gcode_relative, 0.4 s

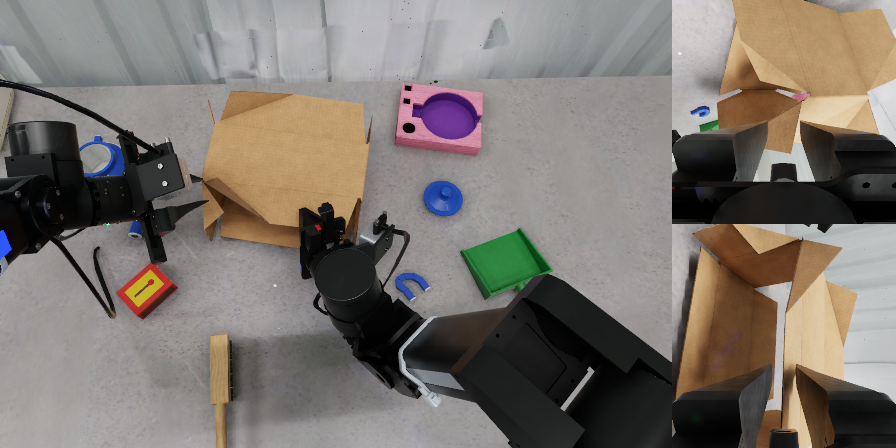R 400 -17 141, 88 29 -36, 40 -6 92, 20. L 448 125 165, 32 -73 -61, 94 17 29, 30. Camera 139 -20 740, 38 -6 -92, -12 -99 1

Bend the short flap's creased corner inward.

T1 G91 G1 X-19.7 Y-5.7 Z6.2 A0.2 B0.1 C-0.3 S22.3
T2 G91 G1 X33.5 Y-29.8 Z52.5 A6.2 B11.5 C25.3 S80.1
